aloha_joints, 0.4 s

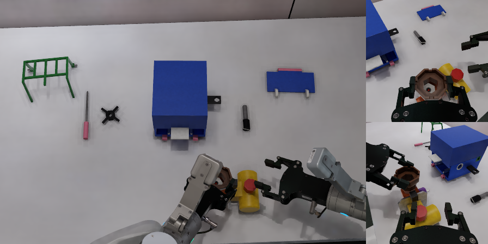R joints 31 76 -56 -100 61 -4 35, 442 -223 113, 50 79 -34, 84 -54 -1, 46. L joints -43 20 70 -111 -78 35 56, 440 -122 118, 70 -51 -50, -57 -82 3, 52. Camera 114 -25 1039, 45 -4 -89, -9 -100 0
[-0.758, 0.348, 1.224, -1.940, -1.367, 0.611, 0.980, 0.75, 0.540, 1.327, -0.974, -1.737, 1.064, -0.076, 0.618, 0.66]

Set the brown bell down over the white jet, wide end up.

[-0.764, 0.357, 1.212, -1.940, -1.389, 0.630, 0.975, 0.16, 0.540, 1.327, -0.974, -1.737, 1.064, -0.076, 0.618, 0.66]
